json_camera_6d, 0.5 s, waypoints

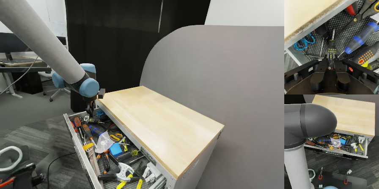R -309 122 729, -10 91 40, 14 41 -90, 6. Camera 383, 9 -91 -40
{"arm": {"position": [-0.309, 0.122, 0.729], "rotation": [0.986, 0.033, 0.164, 0.136, 0.411, -0.901], "gripper": 0.006}}

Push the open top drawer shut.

{"arm": {"position": [-0.311, 0.099, 0.715], "rotation": [0.895, -0.102, 0.434, 0.437, 0.397, -0.807], "gripper": 0.000}}
